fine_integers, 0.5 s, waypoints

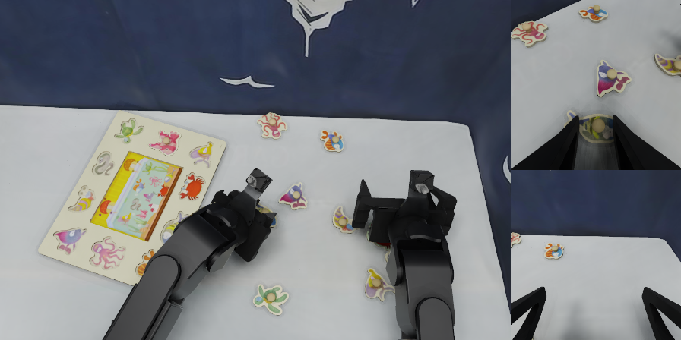R 435 -237 64, 92 0 -39, 0 -100 0, 99. L 406 -24 22, 58 -49 -65, -65 -76 0, 34. Camera 96 -21 747, 47 1 -88, 3 -100 0
43547,-23696,6383,26121,6,17384,9939,40638,-2396,2205,24545,-8961,11334,3375

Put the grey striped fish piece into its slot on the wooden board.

43547,-23696,6383,26121,6,17384,9935,40601,-2781,1776,24501,-8985,11421,0
